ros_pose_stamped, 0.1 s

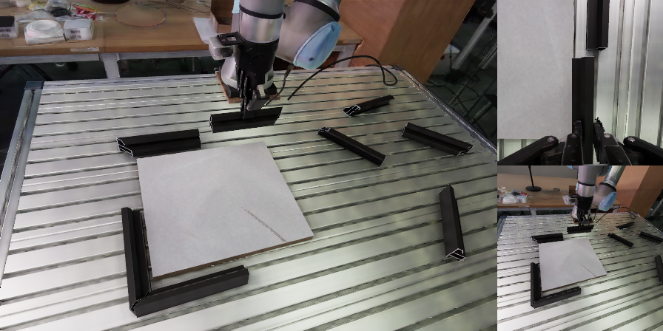R 237 -83 93, 0 0 -100, -100 -4 0, 15. Camera 744 -295 494, -63 30 -72, 30 95 13
pose: {position: {x: 0.2373, y: -0.0834, z: 0.0927}, orientation: {x: -0.720, y: 0.694, z: 0.001, w: 0.003}}
gripper: {position: 0.0150}

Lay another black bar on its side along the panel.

pose: {position: {x: 0.2136, y: -0.0946, z: 0.0807}, orientation: {x: -0.716, y: 0.698, z: 0.002, w: 0.003}}
gripper: {position: 0.0000}
